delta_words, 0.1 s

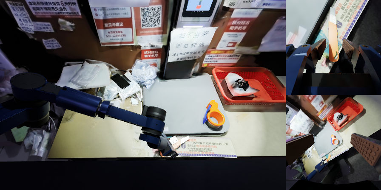R 507 221 230, 0 82 57, 78 36 -51, 75. L 143 694 203, 38 91 20, 47 -1 -88, 41. Base. Head 0 53. Camera 760, 0 80 60, 100 0 0

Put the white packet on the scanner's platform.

R right 0 tipaway 0 L left 2 up 1 away 1 tipaway 0 open 1 B500500500
